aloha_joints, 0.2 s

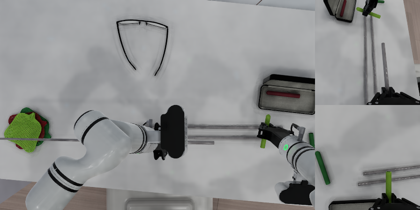R joints 36 71 -137 -87 -116 -59 48, 355 -281 70, 20 5 -98, 10 99 7, 12. L joints -68 -111 111 44 107 82 -129, 319 -14 105, -20 -35 -92, -98 1 21, 9. Camera 454 -5 860, -5 2 -100, 1 -100 -2
[-1.193, -1.940, 1.937, 0.774, 1.868, 1.423, -2.249, 0.14, 0.633, 1.242, -2.382, -1.527, -2.028, -1.031, 0.842, 0.19]

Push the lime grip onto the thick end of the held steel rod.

[-1.193, -1.940, 1.937, 0.774, 1.868, 1.423, -2.249, 0.00, 0.586, 1.248, -2.344, -1.634, -2.127, -1.080, 1.171, 0.00]
